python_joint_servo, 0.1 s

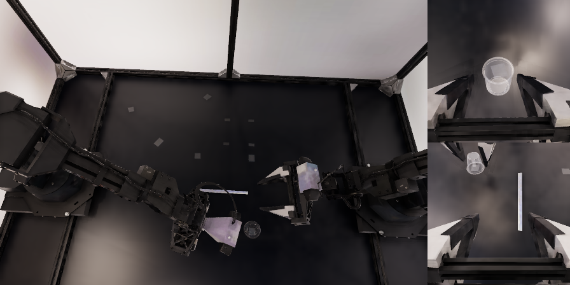R joints 5 -3 67 2 -36 -1, -24 -103 94, -6 88 -48, 100 7 0, 60. L joints -16 21 17 0 53 0, -101 79 31, 1 1 -100, -97 26 0, 53. Camera -202 17 782, 42 2 -91, 6 -100 0
right.servo_j([0.080, -0.046, 1.172, 0.037, -0.626, -0.023])
right.gripper.move(0.060)
left.servo_j([-0.271, 0.363, 0.293, 0.001, 0.932, -0.005])
left.gripper.move(0.053)

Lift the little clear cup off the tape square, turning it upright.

left.servo_j([-0.272, 0.356, 0.300, 0.004, 0.923, -0.009])
left.gripper.move(0.044)
